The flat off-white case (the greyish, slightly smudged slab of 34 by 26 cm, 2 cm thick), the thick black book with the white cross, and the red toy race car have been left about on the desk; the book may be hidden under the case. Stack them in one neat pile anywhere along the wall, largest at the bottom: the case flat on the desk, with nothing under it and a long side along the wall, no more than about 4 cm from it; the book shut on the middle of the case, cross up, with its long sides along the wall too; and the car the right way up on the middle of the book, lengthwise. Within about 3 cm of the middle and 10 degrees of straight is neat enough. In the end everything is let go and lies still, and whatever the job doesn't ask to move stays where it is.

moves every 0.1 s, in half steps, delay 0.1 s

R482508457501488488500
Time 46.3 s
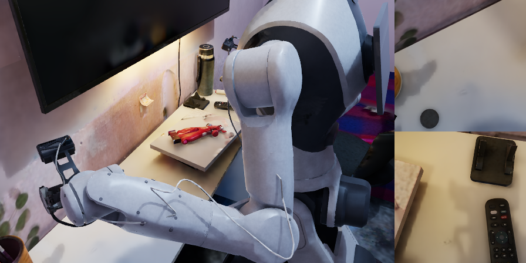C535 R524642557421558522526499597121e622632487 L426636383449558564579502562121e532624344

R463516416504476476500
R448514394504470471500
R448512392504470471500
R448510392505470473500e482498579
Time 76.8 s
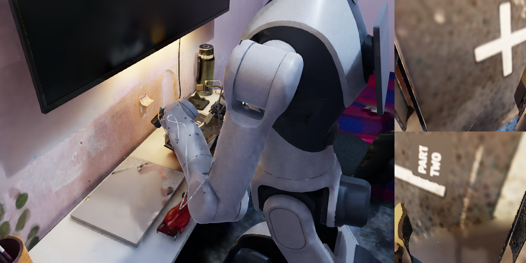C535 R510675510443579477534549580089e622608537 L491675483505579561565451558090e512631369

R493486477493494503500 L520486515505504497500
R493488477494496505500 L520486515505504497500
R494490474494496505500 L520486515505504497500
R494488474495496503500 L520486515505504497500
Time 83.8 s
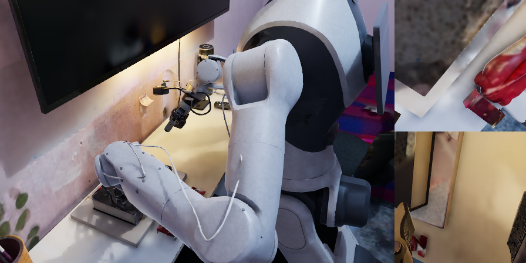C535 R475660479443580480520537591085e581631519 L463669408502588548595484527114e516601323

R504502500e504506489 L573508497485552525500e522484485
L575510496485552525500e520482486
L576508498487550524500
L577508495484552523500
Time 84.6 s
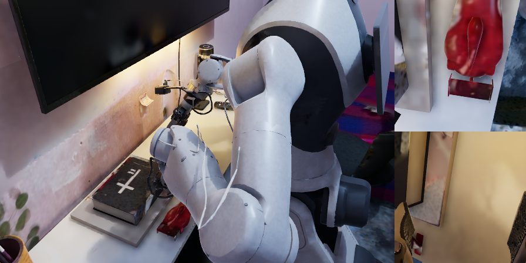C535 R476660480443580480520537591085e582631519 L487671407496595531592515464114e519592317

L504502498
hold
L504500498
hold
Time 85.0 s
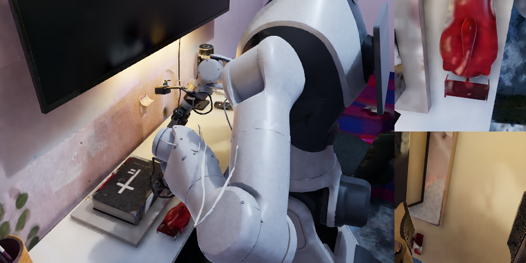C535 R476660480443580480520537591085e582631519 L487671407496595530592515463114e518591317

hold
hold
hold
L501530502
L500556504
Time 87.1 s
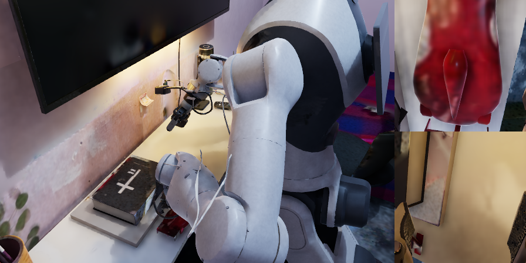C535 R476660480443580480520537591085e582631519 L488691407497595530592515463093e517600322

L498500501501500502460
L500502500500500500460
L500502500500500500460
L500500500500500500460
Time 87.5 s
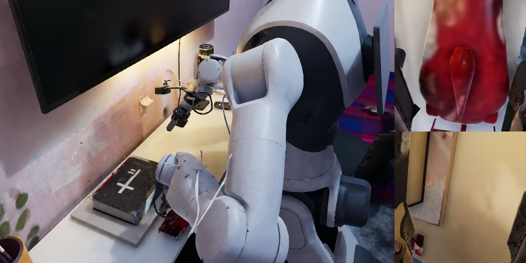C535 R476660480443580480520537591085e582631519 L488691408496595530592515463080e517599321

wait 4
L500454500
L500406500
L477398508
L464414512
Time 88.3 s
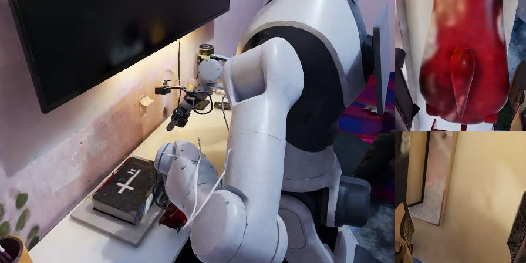C535 R476660480443580480520537591085e582631519 L488680408497595530592514464080e515595319

L445444519
L431464528
L435478526
L436484528
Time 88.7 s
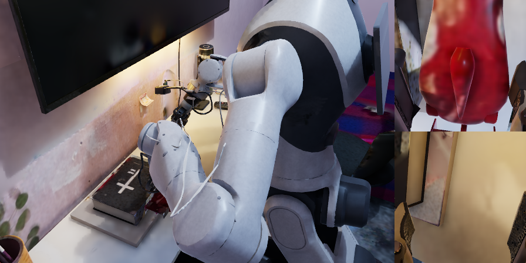C535 R476660480443580480520537591085e582631519 L478670411497596529592514463080e508594321

L432490529e453520533
L427492532e448518535
L448494520
L448494522
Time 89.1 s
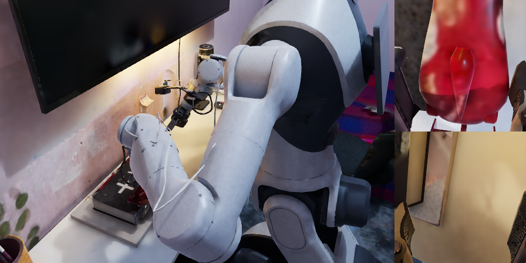C535 R476660480443580480520537591085e582631519 L466669416497595530592515463080e501598327

L442494527
L437492530e454506535
L455492521e459490521
L462498513
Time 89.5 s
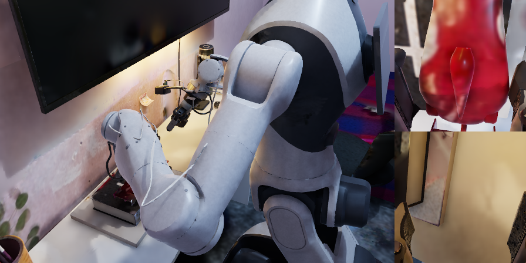C535 R476660480443580480520537591085e582631519 L455669420497595530592515463080e495601333

L467504513
L470504516
L475502512e471486514
L482500508e470476507
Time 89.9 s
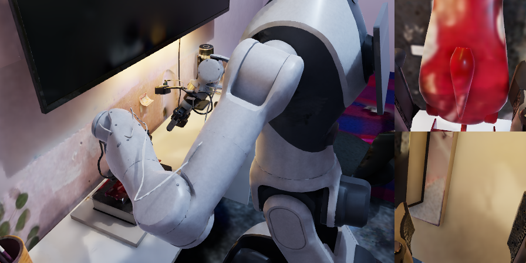C535 R476660480443580480520537591085e582631519 L449670423497595530592515463080e491602336

L486502502
L491506504
L495508504
L495508504e486486502
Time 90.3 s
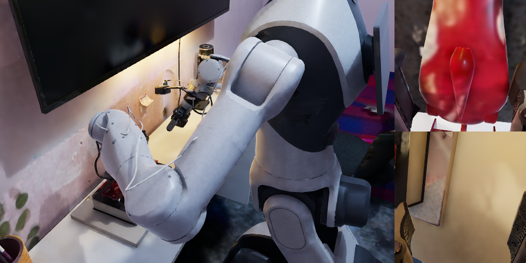C535 R476660480443580480520537591085e582631519 L447671423496595530592515463080e488600337

L495508504e481482502
L493506499
L496502502
hold
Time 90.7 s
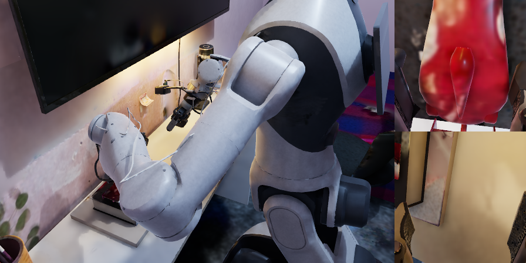C535 R476660480443580480520537591085e582631519 L447674423496595530592515463080e486598337

L497498504
L497496504
L500496504
L500498504
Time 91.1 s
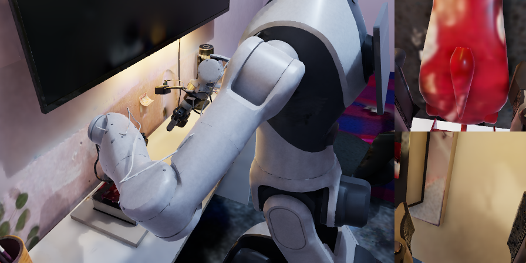C535 R476660480443580480520537591085e582631519 L446674423496595530592515463080e486598337

hold
hold
hold
hold
L499500498498500501534
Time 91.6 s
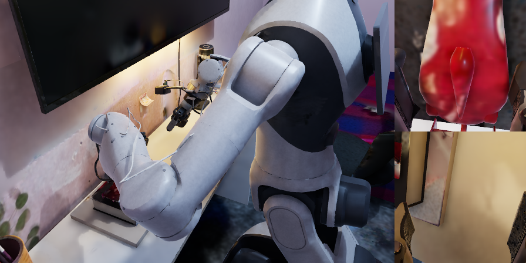C535 R476660480443580480520537591085e582631519 L446673424496595530592515463080e486598337

L500500500498500501534
L501500502500500500528
L502500499499500498510
hold
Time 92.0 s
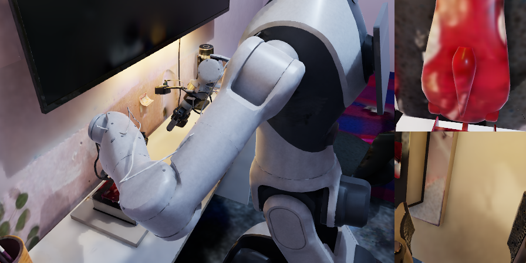C535 R476660480443580480520537591085e582631519 L446673424496595530592515463111e486598338

hold
hold
hold
L502496499
L502490499
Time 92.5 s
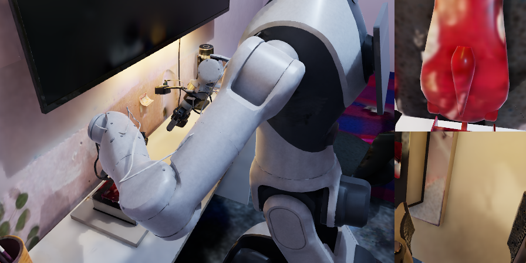C535 R476660480443580480520537591085e582631519 L446673424496596529592515463112e486598338

L503470496
L504452494
L506438480e494440468
L512432464e500422453
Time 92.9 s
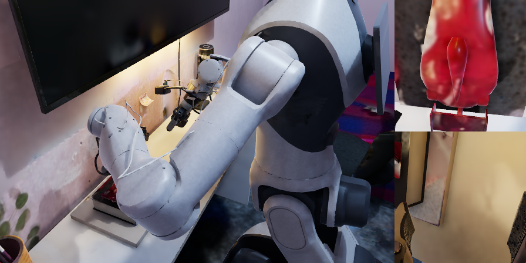C535 R476660480443580480520537591085e582631519 L448667423497596529592514463112e486593335

L519436436
L525442422
L522462428
L517480450
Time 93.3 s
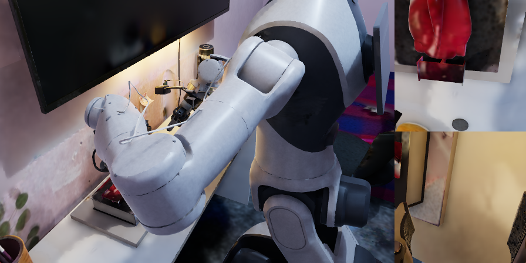C535 R476660480443580480520537591085e582631519 L452654411497595530592515463112e489574325

L513486465
L508488474
L505492478
L507494481
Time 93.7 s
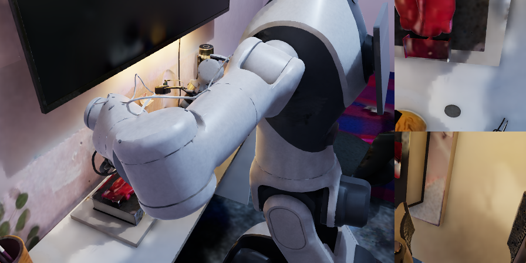C535 R476660480443580480520537591085e582631519 L454651404496595530592515463112e492562321

L506496484
L505496487
L506496489
L507496488
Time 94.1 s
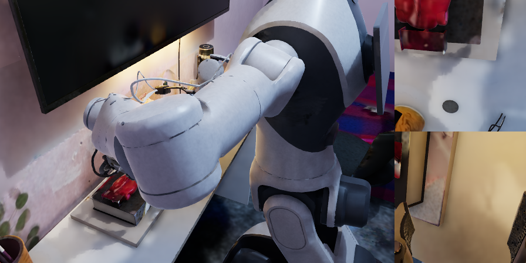C535 R476660480443580480520537591085e582631519 L455650402496595530592515463112e493557321

L506496489
L503500492
L502502495
hold
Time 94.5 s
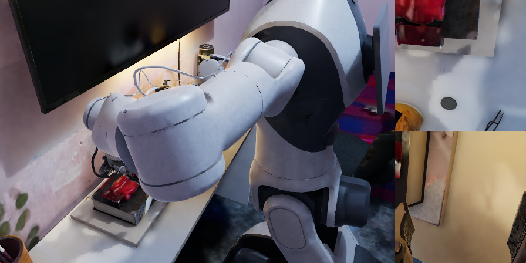C535 R476660480443580480520537591085e582631519 L456649400496596529592515463112e494555321

hold
hold
hold
hold
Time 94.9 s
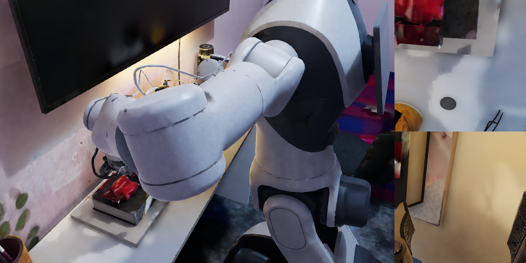C535 R476660480443580480520537591085e582631519 L456649400496596529592515463112e494554321

hold
hold
hold
hold
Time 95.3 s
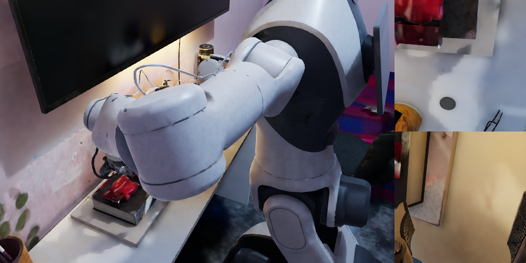C535 R476660480443580480520537591085e582631519 L456649400496596529592515463112e494554321

hold
hold
hold
hold
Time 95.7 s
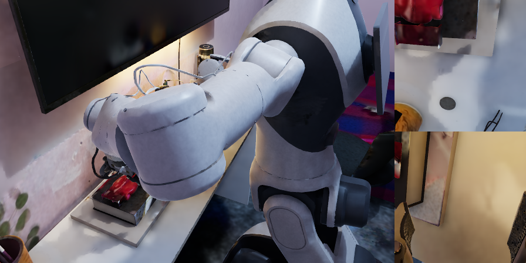C535 R476660480443580480520537591085e582631519 L456649400496596529592515463112e494554321

done
